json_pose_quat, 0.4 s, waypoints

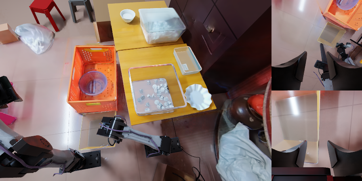R 171 49 -305, 49 5 -87, -11 -99 -12, 56. L 270 432 279, 39 15 -91, 37 -93 1, 54. Camera 2 -6 844, 41 -14 -90, -16 -98 8
{"right": {"position": [0.171, 0.049, -0.305], "rotation": [0.046, -0.965, 0.070, -0.249], "gripper": 0.056}, "left": {"position": [0.270, 0.432, 0.279], "rotation": [0.037, -0.959, -0.185, -0.210], "gripper": 0.054}}

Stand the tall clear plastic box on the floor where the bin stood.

{"right": {"position": [0.168, 0.058, -0.275], "rotation": [0.051, -0.961, 0.080, -0.259], "gripper": 0.058}}
